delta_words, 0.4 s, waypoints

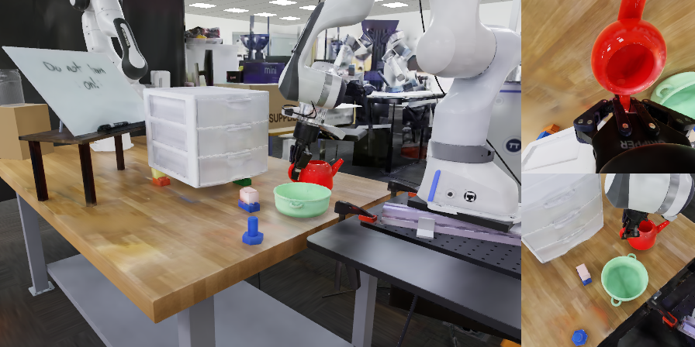R 106 315 1123, -25 97 -6, 22 0 -97, 17. Camera 367, 0 27 96, 100 0 0

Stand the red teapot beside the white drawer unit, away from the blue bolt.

R right 0 tipaway 0 open 27
